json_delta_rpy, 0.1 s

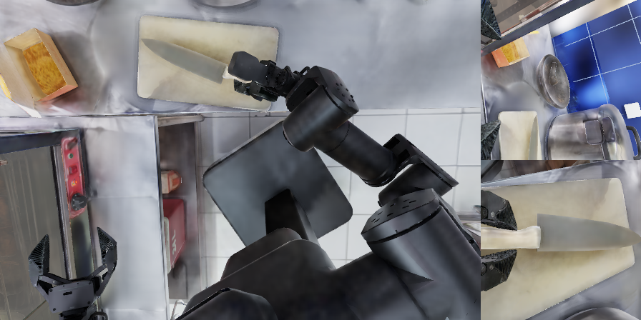R 360 -171 68, 46 33 -83, 57 -82 -1, 26. L 274 283 330, 87 -38 -31, -46 -84 -28, 95. Camera 249 -161 868, -10 14 -98, -55 -83 -6

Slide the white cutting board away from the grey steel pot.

{"right": {"position": {"x": -17.2, "y": -20.8, "z": 6.6}, "rotation": {"roll": 0.2, "pitch": -0.2, "yaw": 0.2}, "grip": 0.00}, "left": {"position": {"x": 2.1, "y": -20.8, "z": -20.1}, "rotation": {"roll": 5.3, "pitch": -0.7, "yaw": -4.4}, "grip": 0.93}}
